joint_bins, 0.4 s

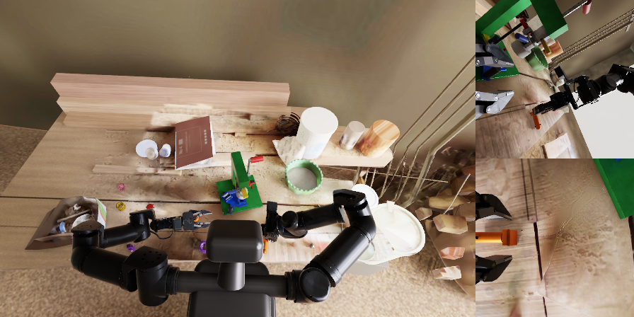R joints 87 -132 -46 -130 -154 -5 -57, 260 -155 38, -2 1 -100, -11 -99 -1, 52. L joints -51 73 -101 -105 20 -43 -7, 312 119 149, 22 -96 -15, -88 -13 -45, 36. Camera -110 -7 1276, 56 0 -83, 4 -100 2

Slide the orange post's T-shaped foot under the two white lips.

133 125 129 132 130 126 131 124 128 128 128 128 128 128 128 86
